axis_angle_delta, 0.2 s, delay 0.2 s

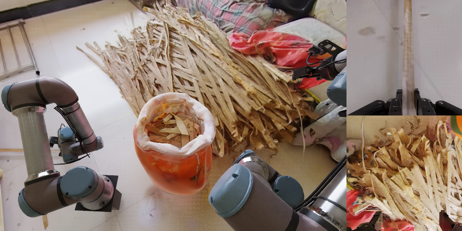R 379 -442 745, 51 1 -86, -4 100 -1, 88. L 296 790 35, -2 48 -88, 100 5 0, 21. Camera -150 50 1265, 53 0 -85, 5 -100 2

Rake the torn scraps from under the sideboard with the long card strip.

left position: -2.3 2.6 -0.3; rotation: 0.01 0.00 -1.00 3.1; gripper: 0.0
